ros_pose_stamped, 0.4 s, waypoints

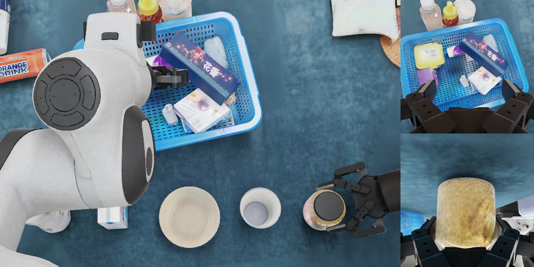R 287 -238 55, -11 90 -43, -99 -12 1, 69. L 492 80 293, 44 -17 -88, -14 -98 13, 85. Camera 161 22 1031, 29 -2 -96, -8 -100 0
right_pose: {position: {x: 0.2870, y: -0.2375, z: 0.0554}, orientation: {x: -0.630, y: 0.565, z: 0.402, w: 0.350}}
right_gripper: {position: 0.0687}
left_pose: {position: {x: 0.4916, y: 0.0804, z: 0.2930}, orientation: {x: 0.969, y: -0.053, z: 0.230, w: 0.077}}
left_gripper: {position: 0.0849}

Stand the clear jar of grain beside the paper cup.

right_pose: {position: {x: 0.2914, y: -0.2392, z: 0.0477}, orientation: {x: -0.629, y: 0.560, z: 0.403, w: 0.356}}
right_gripper: {position: 0.0496}
left_pose: {position: {x: 0.4914, y: 0.0803, z: 0.2930}, orientation: {x: 0.969, y: -0.053, z: 0.230, w: 0.077}}
left_gripper: {position: 0.0850}
